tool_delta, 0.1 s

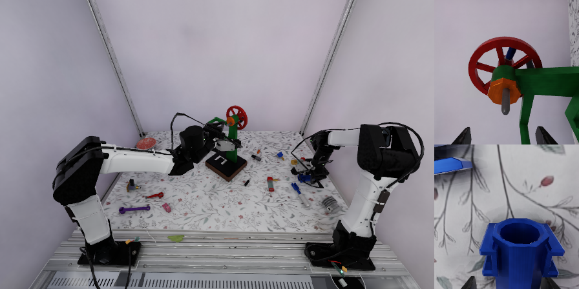R 460 644 503, 0 100 -2, -2 2 100, 53. L 16 366 545, 55 -2 84, 1 100 1, 55. Camera 666, -1 64 77, 100 2 0

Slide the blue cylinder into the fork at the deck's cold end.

R500505504497499501501 L500500500500500500501
